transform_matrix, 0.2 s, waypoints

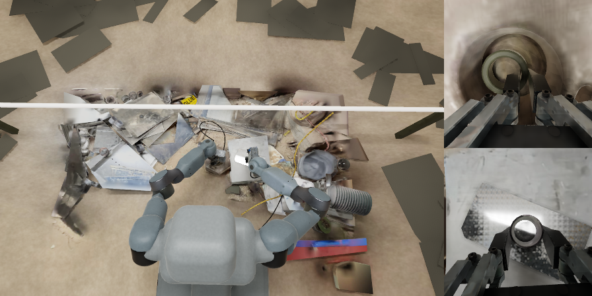R 496 -223 92, 42 2 -91, 11 -99 3, 37. L 474 3 22, -2 -14 -99, -98 17 0, 10. Camera 62 -46 1572, 32 1 -95, 1 -100 -1
right matrix: 0.902 0.107 0.418 0.496 0.110 -0.994 0.018 -0.223 0.418 0.030 -0.908 0.092; gripper: 0.037
left matrix: -0.173 -0.985 -0.025 0.474 -0.975 0.175 -0.137 0.003 0.139 0.000 -0.990 0.022; gripper: 0.010

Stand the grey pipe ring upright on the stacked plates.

right matrix: 0.903 0.103 0.416 0.495 0.106 -0.994 0.017 -0.222 0.415 0.028 -0.909 0.083; gripper: 0.000
left matrix: -0.178 -0.984 -0.026 0.474 -0.974 0.180 -0.141 0.000 0.143 0.001 -0.990 0.021; gripper: 0.000
